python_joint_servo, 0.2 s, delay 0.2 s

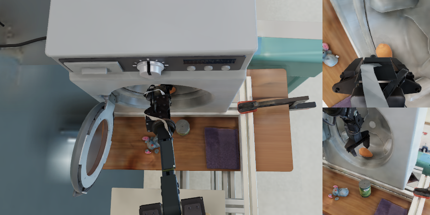R joints 11 15 19 6 38 -62, 362 78 154, 30 7 -95, 90 -36 26, 48. Camera 168 -4 927, 21 11 -97, 4 -99 -10
arm.servo_j([0.190, 0.259, 0.330, 0.096, 0.657, -1.088])
arm.gripper.move(0.048)

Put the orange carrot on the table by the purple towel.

arm.servo_j([0.189, 0.319, 0.233, 0.089, 0.702, -1.324])
